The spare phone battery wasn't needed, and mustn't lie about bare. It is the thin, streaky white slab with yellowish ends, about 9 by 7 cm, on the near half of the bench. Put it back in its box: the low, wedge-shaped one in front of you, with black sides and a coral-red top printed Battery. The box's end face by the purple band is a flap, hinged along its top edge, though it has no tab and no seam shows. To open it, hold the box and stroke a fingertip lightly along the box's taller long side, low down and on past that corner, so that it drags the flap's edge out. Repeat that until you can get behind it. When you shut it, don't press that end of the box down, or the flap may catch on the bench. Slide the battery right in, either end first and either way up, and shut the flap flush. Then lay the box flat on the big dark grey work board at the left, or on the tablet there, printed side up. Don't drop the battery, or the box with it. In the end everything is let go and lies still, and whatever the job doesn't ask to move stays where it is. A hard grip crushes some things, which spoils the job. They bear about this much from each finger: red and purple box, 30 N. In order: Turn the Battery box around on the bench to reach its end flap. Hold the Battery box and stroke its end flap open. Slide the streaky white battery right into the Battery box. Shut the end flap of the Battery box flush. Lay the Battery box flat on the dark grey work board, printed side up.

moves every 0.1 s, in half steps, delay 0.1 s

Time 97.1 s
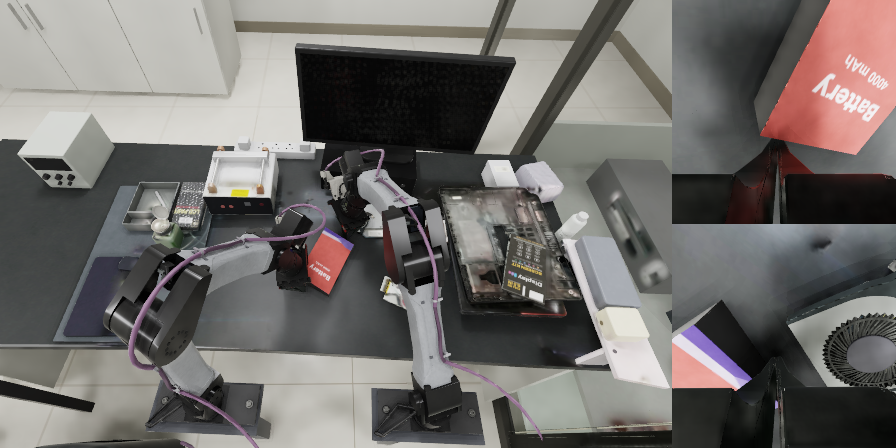C556 R510708377472595512587520546000 L485709342517595526598480506000

R500486474490514507500 L499482538510512495500
R512486469486524507500 L493486541508518495500
R522486468485532509500 L491490543506522498500
R519486463485536509500 L491492545506526498500
R519486461485538509500 L491496543506530498500
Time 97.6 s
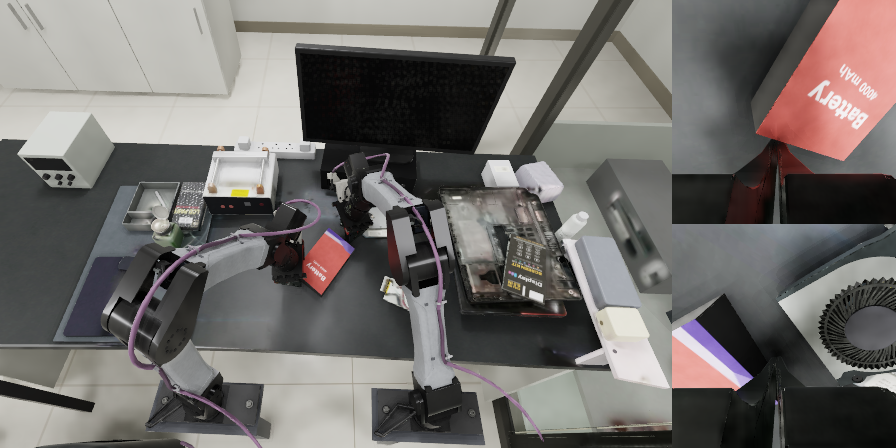C556 R512708374471595511591523536000 L482708346519594527598481499000

R515484459485538509500 L491500541504532496500
R513484457485540509500 L491502539502532496500
R511484459487538509500 L495504538502530496500
R507484461487534509500 L498504534502528496500
R504482468488530507500 L502504532502524496500
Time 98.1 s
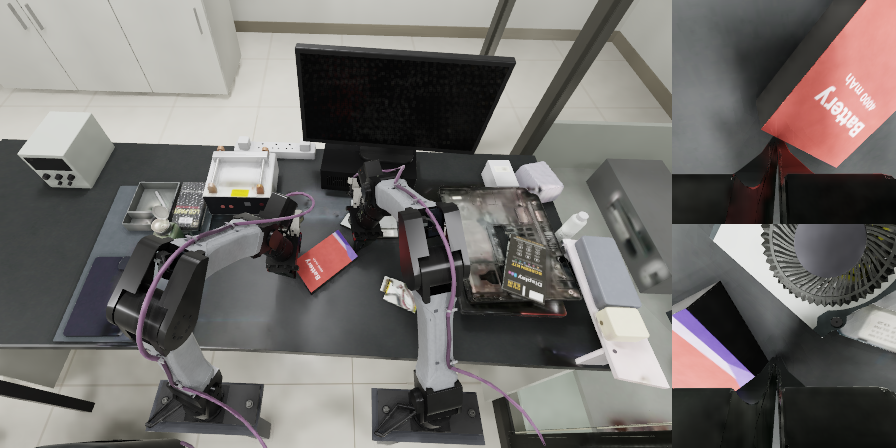C556 R517708367471595510595528510000 L478707351523594525597481483000

R498482478492520507500 L504504526500518496500
R497482480494518506500 L506504526500516494500
R497480480496516506500 L506504526500514494500
R496482474494518506500 L506504528500514494500
R498482476494520506500 L506506528500514494500
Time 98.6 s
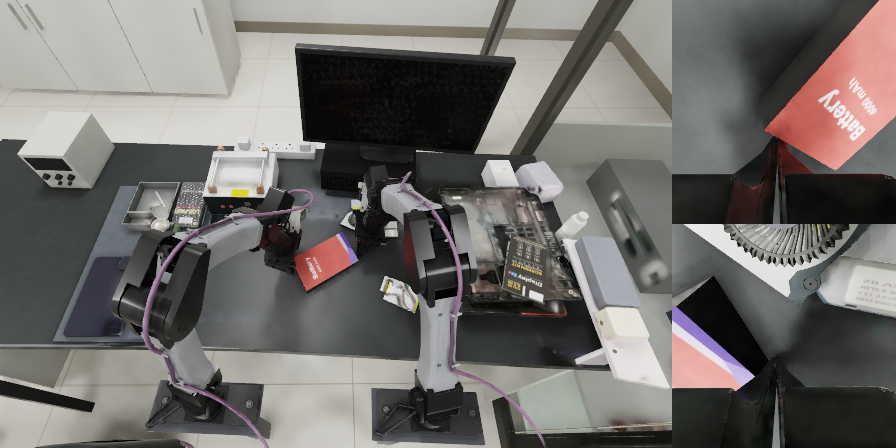C556 R518708364471595509596529499000 L477707353524594524595482476000

R497480480496516506500 L508506524500514494500
R495480484498512504500 L507506520500510494500
R491480491498508504500 L509506515500508494500
R492480495500506504500 L509506515498506494500
R494480494 L509506515498504494500
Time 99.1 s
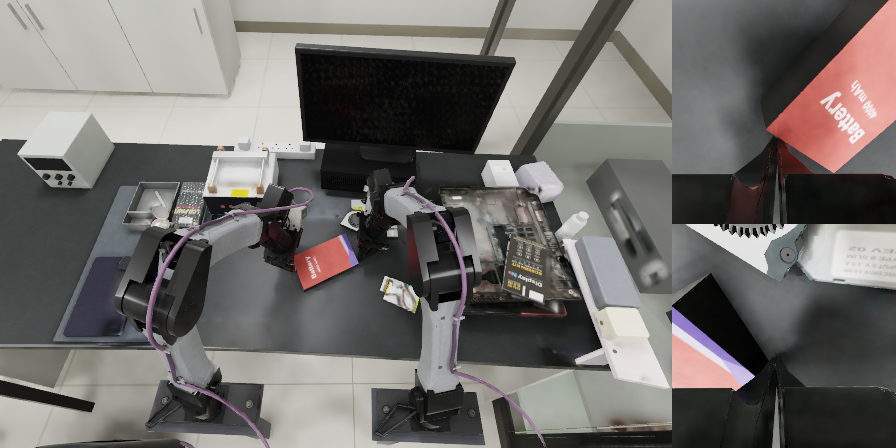C556 R518708361471595509595529492000 L477707355525594523594482471000

R494480494 L509506515498504494500
R494480494 L509504515499504492500
R492480495 L509506515499504492500
R492480495 L509506513498504494500
R494480498 L509506513498504494500
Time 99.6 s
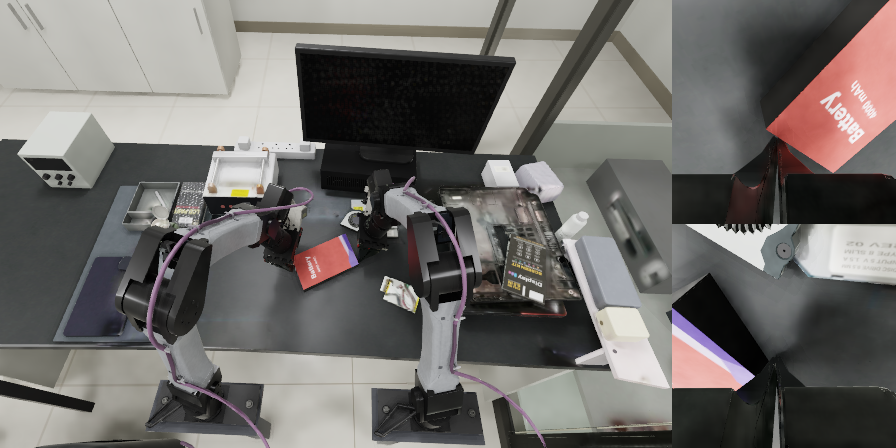C556 R518708361471595508595529490000 L477707355525594523594482471000

R494480500 L509506515500504494500
R494480500 L511506515500504494500
R494480500 L509506513500504494500
R494480498 L509506513500504494500
R492480499 L509506513498504494500
R492480501 L509506513498504494500
R494480502 L509506515500502494500
R494480502 L511506515500502494500
R494480502 L509506513498502494500
R494480502 L509506513498502494500
R494480502 L509506515500502494500
R494482502 L509506513500502494500
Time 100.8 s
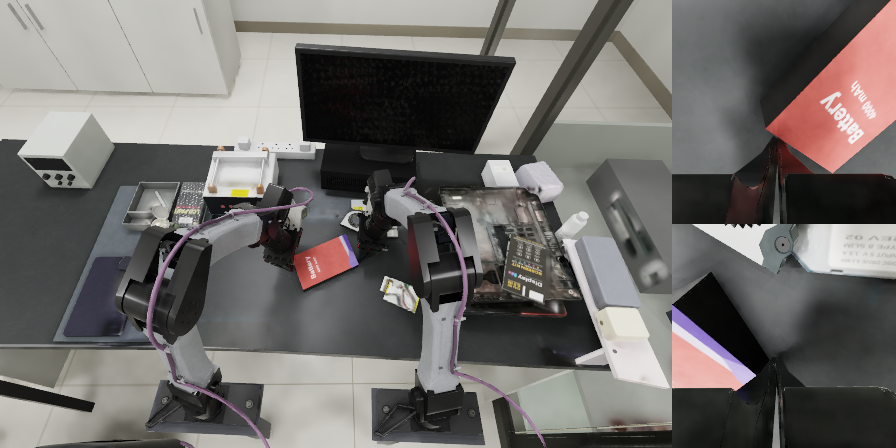C556 R518707361471595509595530490000 L477707355525594523594482471000

R494488502 L511506513498502494500
R496494500 L511506513498502494500
L509506515500502494500
L509506515500502494500
R489496489 L511504517498504494500
R481494479498500504500 L513502519497506492500
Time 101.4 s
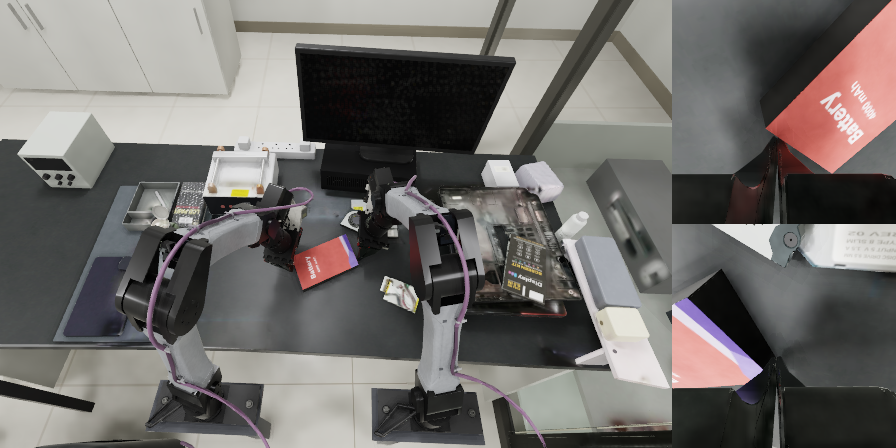C556 R518705361471595510595530489000 L477707355525594523594482471000

R482494475496504504500 L514502523499508492500
R485498479496510504500 L514502527499512492500
R490500475494516504500 L514504529499514492500
R494504470492522505500 L514506533497516490500
R496506464490528503500 L514506535497520490500
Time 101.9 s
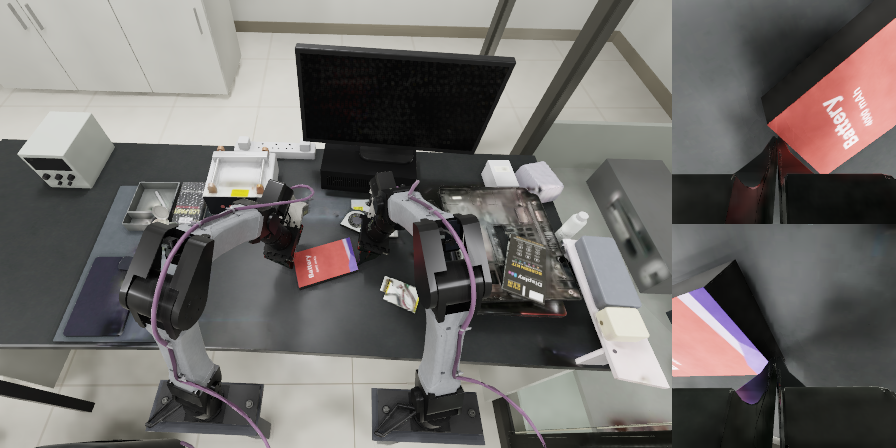C556 R518704355469595510593532480000 L477707357526594521593482467000

R497508462488532503500 L513508537497522490500
R495510460486534501500 L513510537497522492500
R491508461488536501500 L515510537497520492500
R485506461490534501500 L517512537497520492500
R479506459488534499500 L517512539497518492500
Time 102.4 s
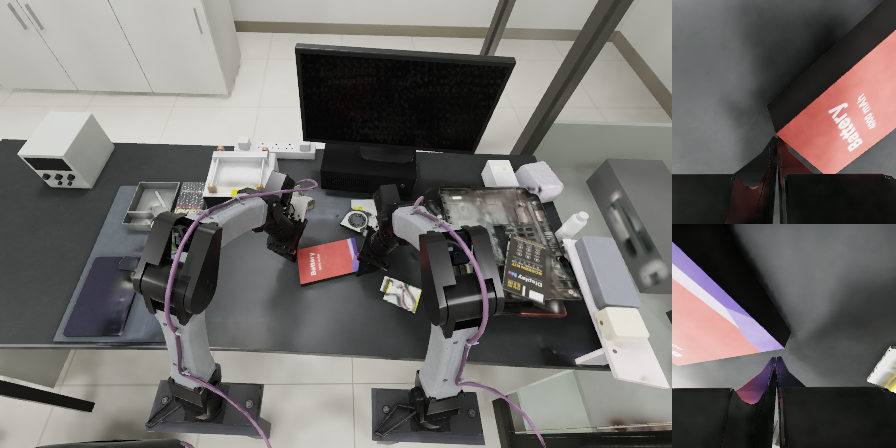C556 R516704347468594509585533459000 L479707362530594517588479458000

R479508461488534499500 L521512537497518492500
R484510465488536497500 L524514534497518492500
R486510467488538497500 L530514530495518492500
R486510471488540497500 L536514528495518492500
R484512473488540495500 L540514523495518492500
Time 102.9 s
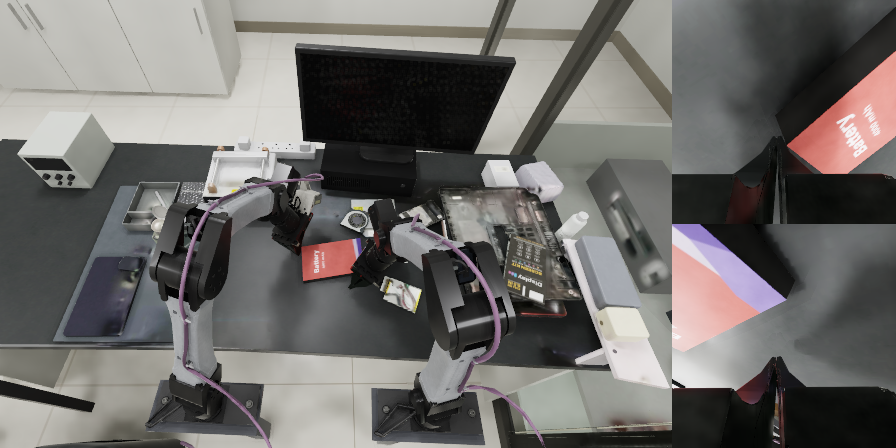C556 R511703338467594508573531439000 L482707367532594512585478451000

R484512475488540495500 L548514521495518492500
R482514477490542495500 L547516519493516492500
R483514479490542495500 L545516519493514492500
R481514479487542493500 L541516517491510493500
R481514485489540493500 L541516515491508493500
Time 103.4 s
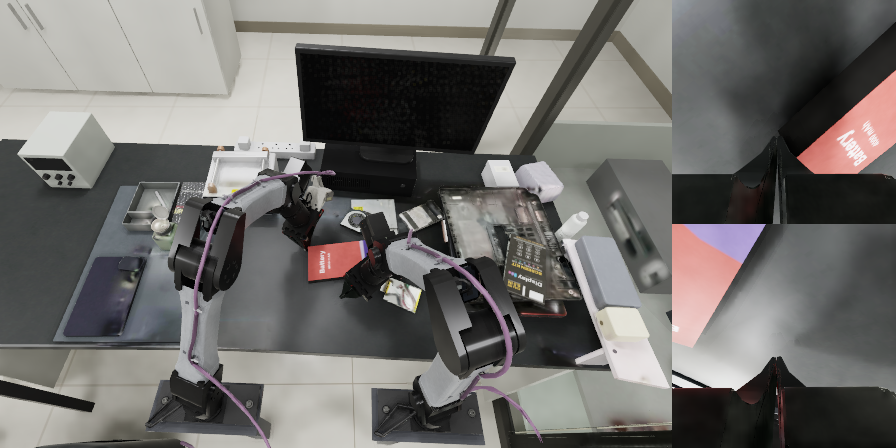C556 R505703332468594508555526421000 L488708370533594507581476446000

R489514493493532492500 L535516514493508492500
R492514497493528492500 L533516510493506492500
R494516498495526492500 L531516508493504492500
R492516499495524492500 L529518508493504492500
R496516498497518492500 L524518506494504494500
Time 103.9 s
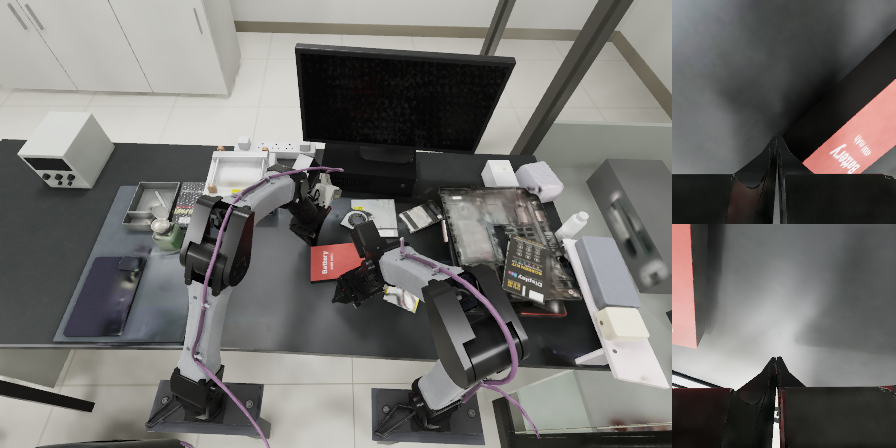C556 R501703330469595508540521411000 L492708372534594505579475444000

R496514500497518492500 L524518506494502494500
R496514500497518492500 L524518506494502494500
R498514500499514490500 L522518504494502494500
R500514502499512490500 L520518505494502494500
R500514504501510490500 L520518503492500495500
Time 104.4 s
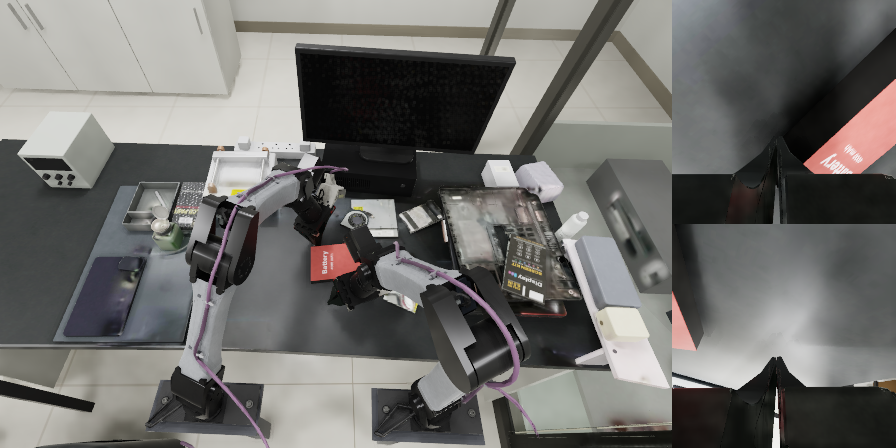C556 R499703329469595508532518407000 L494708372534594504578474443000

R502514504501508492500 L518518505494500494500
R506514504503504492500 L516518503494500494500
R508514503503502492500 L512518503494500496500
R508514503503500490500 L512518503494500496500
R506514506503500490500 L512518505496502494500
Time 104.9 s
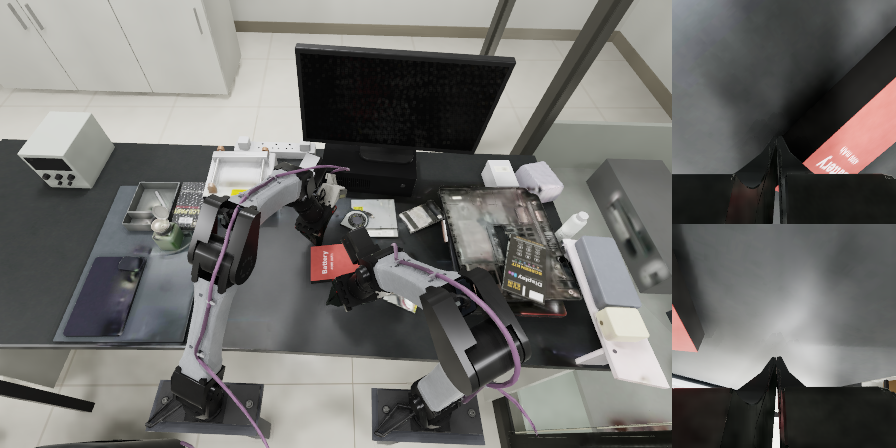C556 R498703329470595508528517406000 L495708372534594503578473444000

R506514506503500490500 L512518503496502494500
R506514506503500490500 L512520503494502496500
R506514506503498492500 L512520501494502496500
R506514506503498492500 L512518503496502496500
R506514506503498492500 L510518503496500496500
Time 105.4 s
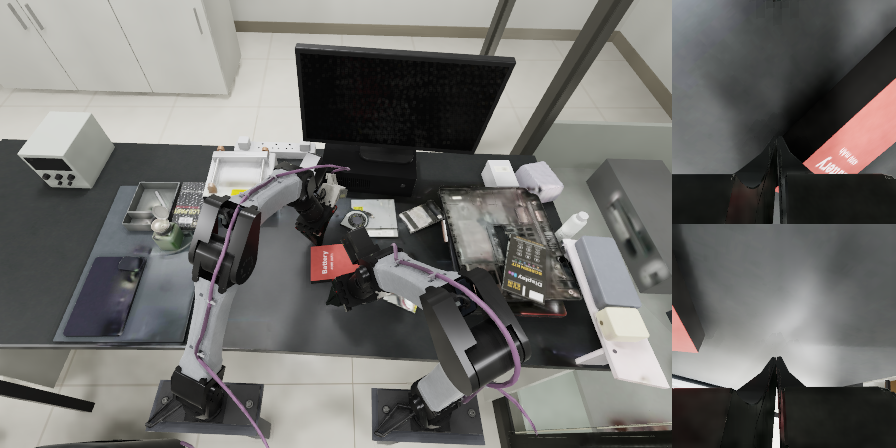C556 R498703329470595508528517405000 L495708372534594503578473444000

R506514506503498492500 L510518501496500496500
R506514506503498492500 L508518501494500496500
R506514506503498492500 L508518501494500496500
R506514506503498492500 L510518501496502496500
R506514506503498492500 L510518503496502496500
R506514504503498492500 L508518501494500496500
R506512502501498492500 L508518501494500496500
R504512498500498494500 L510518503496500496500
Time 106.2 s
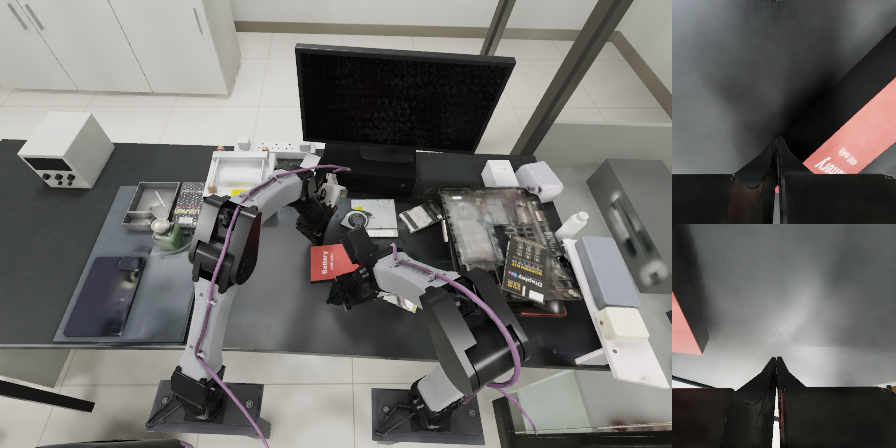C556 R498703330472595510528519406000 L495708372534594503578473444000

R504510498 L510518503496500494500
R504510498 L508518501494500496500
R502510498 L508518501494502496500
R502510496 L510518501496502496500
R502510498 L510518503496500494500
R502510496 L508518503496500496500
R502510496 L510518501494500496500
R525498512496494496500 L502500502494488496500
R548486527496490494500 L494482502496474496500
R547480535498488496500 L492476505496472496500
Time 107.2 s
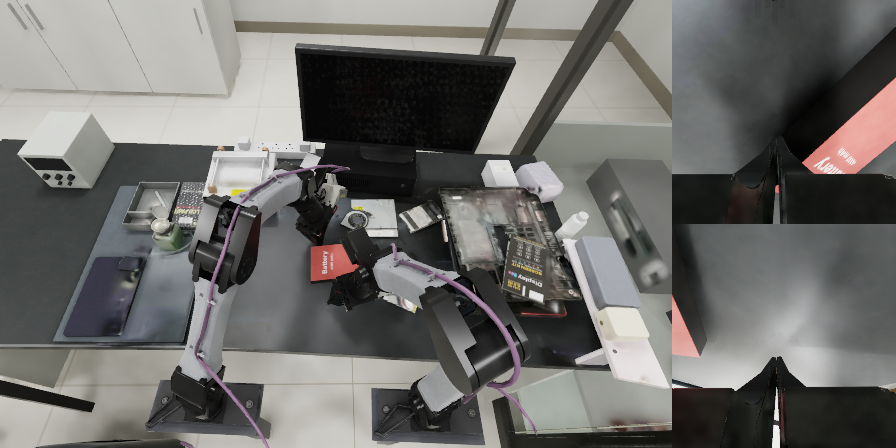C556 R502704330475597506529514405000 L495708371534594503580472447000

R546468553502484500500 L486462501498466498500
R548464555500480500500 L484448501502462498500
R541470547502482500500 L482452503502464498500
R534472558502478500500 L485460493502460498500
R533474566498476500500 L489472479500456500500
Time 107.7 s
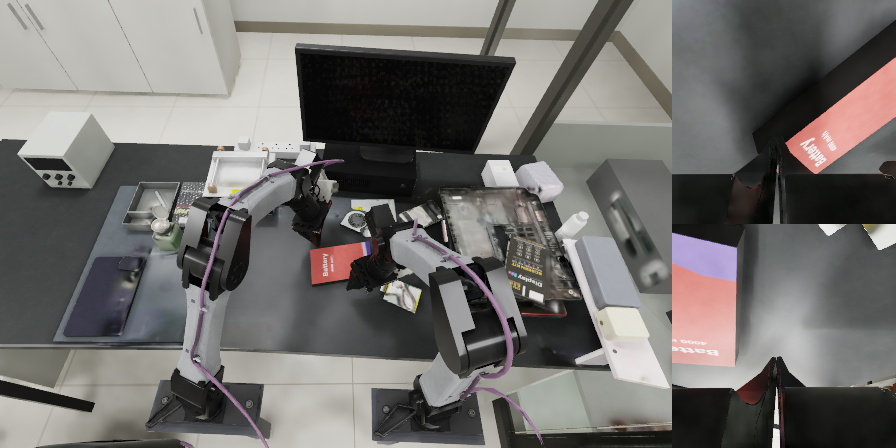C556 R512698338477597503536511408000 L494701370533594509589472464000

R526480562500480502500 L490482477498464500500
R519484571502480502500 L498486468500462500500
R511486575498478500500 L503494456502460500500
R509490578498480500500 L507498449500464500500
R510494582500478498500 L511498449500462500500
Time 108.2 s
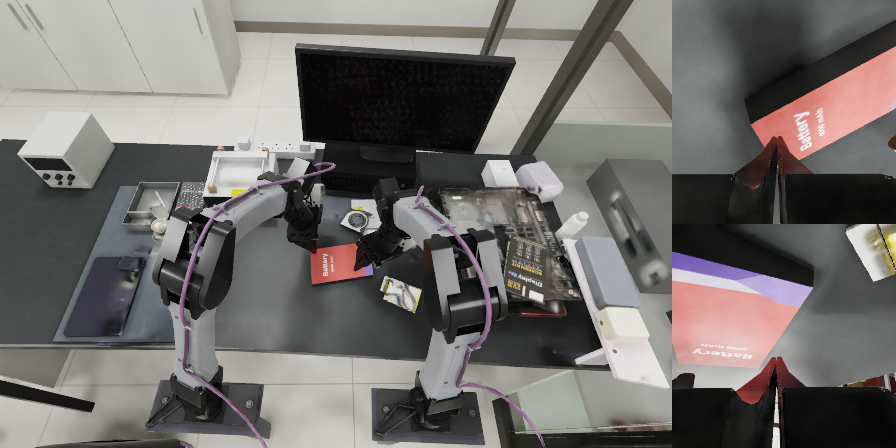C556 R515695350478598498546508411000 L492699362529595515595474484000

R510494584498478498500 L508500447500460500500
R510496584500480498500 L507502449498462502500
R512500585498480498500 L506502447500460502500
R514500587498478496500 L508504447502458502500
R515504579500482496500 L505506456500462502500
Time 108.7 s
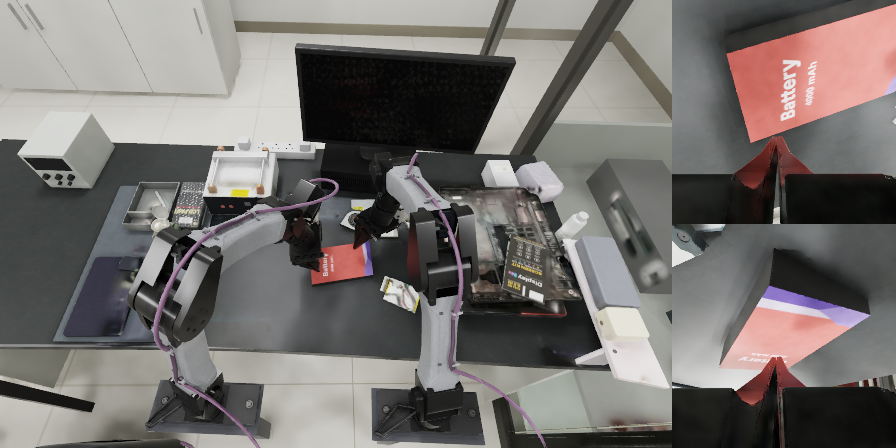C556 R515693365480598490557503418000 L494700350524595520597475504000

R516518561502484496500 L506510466500464500500
R517526545500488496500 L504518472502466500500
R516524533500492498500 L500518478500474500500
R515532519 L499522490500480500500
R517534511 L500526504502486500500
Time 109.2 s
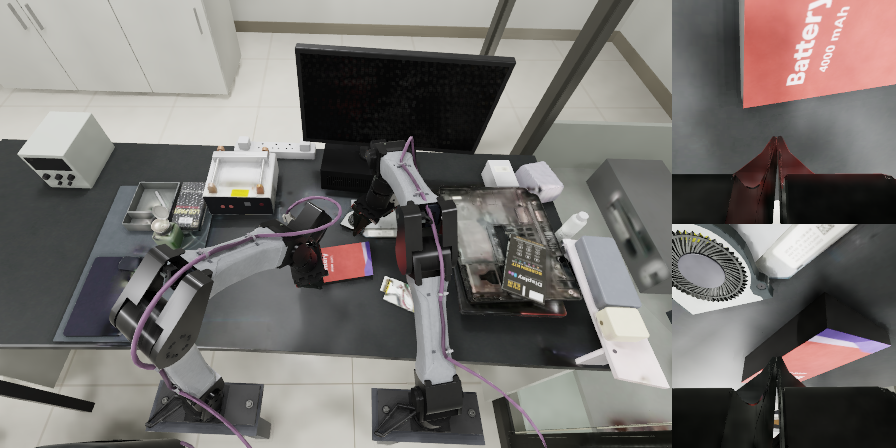C556 R515696375483598488564502423000 L495702341519595524595476521000

R515536507 L500528502502490500500
R516540499 L500528502
R516540495494500498500 L498528500
R516538495494500498500 L498530502
R516536497 L496534500
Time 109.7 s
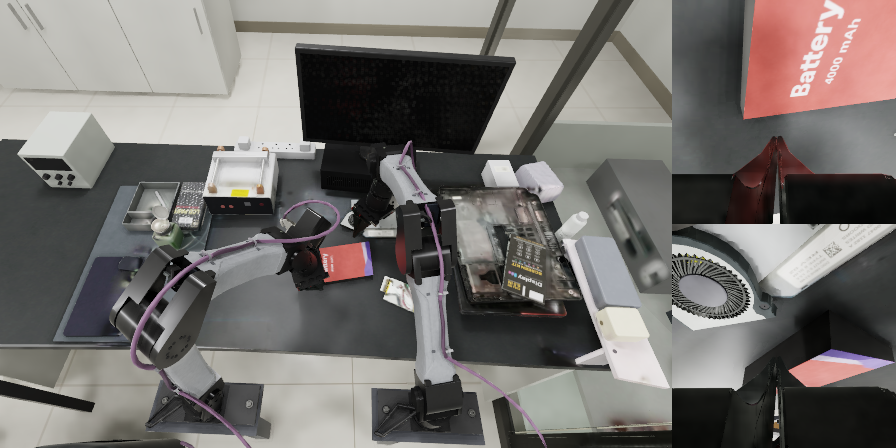C556 R515699375482598490564504423000 L496705342519594527593474525000

R516536497 L496536500496500504500
R516536497 L494538498494500504500
R516532495494500498500 L496532498494500504500
R516530495494500498500 L494528498494500504500
R516526497494500498500 L496524498496500504500
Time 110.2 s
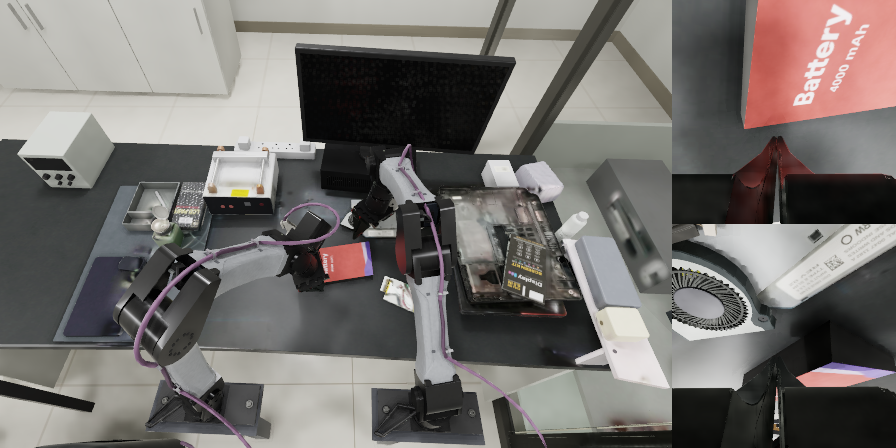C556 R515701375482598490564504424000 L496707342519594527593474525000

R516524497494502498500 L496522498
R516524497494502498500 L496522498
R516524497494502498500 L496522500
R516524497494502498500 L496522498
R516524497494502498500 L496522498
R512520497 L496522498
R508512497 L496522498
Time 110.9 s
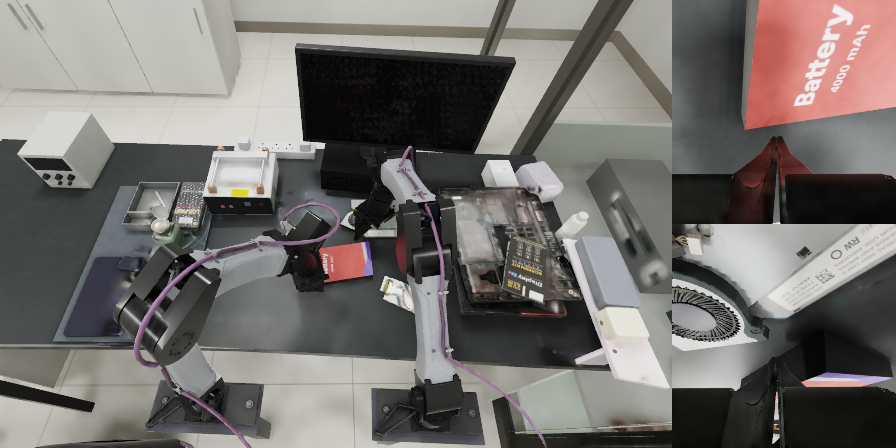C556 R517704375483598488563502423000 L496707342519594527593474525000

R502504500 L496522498
L496520498
L498512500
L498504502
hold
